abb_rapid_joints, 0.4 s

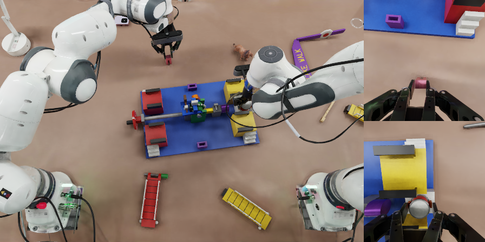R joints 22 6 16 -147 -6 152 36, 342 -246 65, -2 -2 -100, 14 -99 2, 54. L joints -31 63 -6 -50 -6 103 135, 598 91 55, -25 -6 -97, -22 97 0, 25. Camera -94 15 1027, 35 1 -94, 1 -100 -1
T_ROB_R: MoveAbsJ [22.5,6.4,15.8,-147.1,-5.9,152.2,36.5], vmax, fine, tool0;
T_ROB_R: g_MoveTo 53.8;
T_ROB_L: MoveAbsJ [-30.9,62.9,-5.6,-50.3,-6.2,102.9,135.1], vmax, fine, tool0;
T_ROB_L: g_MoveTo 24.9;

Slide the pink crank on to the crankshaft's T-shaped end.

T_ROB_R: MoveAbsJ [22.4,4.9,16.1,-146.6,-4.4,150.4,35.3], vmax, fine, tool0;
T_ROB_L: MoveAbsJ [-30.9,61.5,-5.7,-50.8,-6.0,102.0,134.8], vmax, fine, tool0;
T_ROB_L: g_MoveTo 0.1;
